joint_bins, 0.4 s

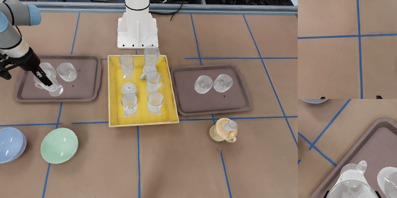R joints 50 -86 117 -87 121 101, 433 -419 150, 0 -1 -100, -77 -63 1, 74. L joints -91 -87 -93 -92 -136 3, 464 844 211, 0 2 -100, -5 -100 -2, 88. Camera 852 -8 809, -42 7 -91, 5 100 5

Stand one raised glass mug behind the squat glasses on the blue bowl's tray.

128 129 128 128 128 128 99 128 128 128 128 128 128 255
